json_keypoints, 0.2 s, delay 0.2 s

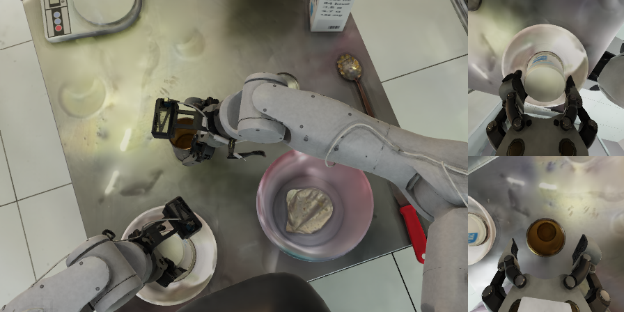R 515 -28 90, 24 52 -82, 91 -42 0, 113. L 309 81 78, 12 -32 -94, -94 -34 0, 79. Camera 176 -8 1159, 24 -8 -97, -32 -95 0
{"right": {"points": [486.2, -91.3, 187.9, 454.9, -0.6, 89.8, 575.8, -56.2, 90.0]}, "left": {"points": [294.8, 119.1, 190.8, 262.7, 63.8, 77.9, 355.5, 97.8, 78.1]}}

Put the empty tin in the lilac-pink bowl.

{"right": {"points": [487.1, -86.2, 176.4, 455.6, 4.2, 78.2, 576.4, -51.7, 78.1]}, "left": {"points": [294.5, 119.1, 190.7, 281.5, 70.7, 77.8, 336.2, 90.8, 77.9]}}
